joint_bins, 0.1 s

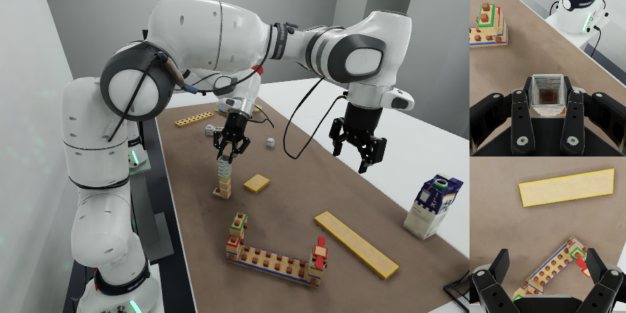R joints -1 10 -8 -89 1 98 -11, 609 -477 278, -1 0 -100, 7 -100 0, 87. L joints 6 51 -75 -96 4 124 78, 353 -190 174, -50 -52 -69, -73 68 1, 41. Camera 146 -903 647, 28 80 -53, 95 -33 0

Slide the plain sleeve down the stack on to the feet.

128 128 128 128 128 128 128 255 128 129 129 127 128 129 128 2
